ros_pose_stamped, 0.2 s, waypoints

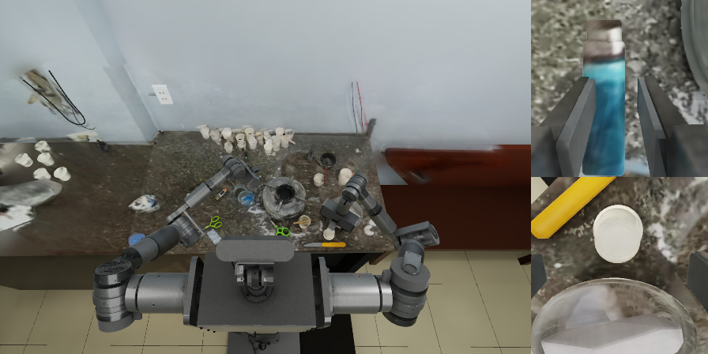R 339 -318 122, -1 0 -100, 60 80 0, 68. L 619 38 70, 25 -35 -90, -81 -59 0, 20. Camera -126 -24 1315, 52 1 -86, 0 -100 -1
right_pose: {position: {x: 0.3394, y: -0.3185, z: 0.1216}, orientation: {x: -0.319, y: -0.948, z: 0.000, w: 0.005}}
right_gripper: {position: 0.0677}
left_pose: {position: {x: 0.6190, y: 0.0384, z: 0.0698}, orientation: {x: 0.868, y: -0.443, z: 0.199, w: 0.102}}
left_gripper: {position: 0.0196}

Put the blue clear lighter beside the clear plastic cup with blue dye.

right_pose: {position: {x: 0.3394, y: -0.3185, z: 0.1217}, orientation: {x: -0.319, y: -0.948, z: 0.000, w: 0.005}}
right_gripper: {position: 0.0684}
left_pose: {position: {x: 0.6209, y: 0.0350, z: 0.0413}, orientation: {x: 0.864, y: -0.450, z: 0.201, w: 0.102}}
left_gripper: {position: 0.0000}
